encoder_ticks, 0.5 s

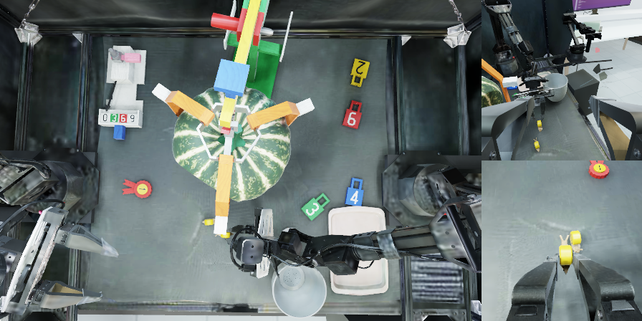R joints 22 17 32 61 -26 -44, -114 25 71, 7 83 -55, 100 -7 2, 13. L joints -50 -54 48 -126 -38 124, -135 213 343, -34 -90 -27, -94 35 -1, 62. Camera 0 -2 853, 9 0 -100, 1 -100 0
2299,2244,2407,2742,1756,1545,13,1476,1438,2591,615,1615,3461,62

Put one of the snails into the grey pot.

2271,2097,2375,2531,2167,1488,0,1478,1444,2588,614,1617,3462,61
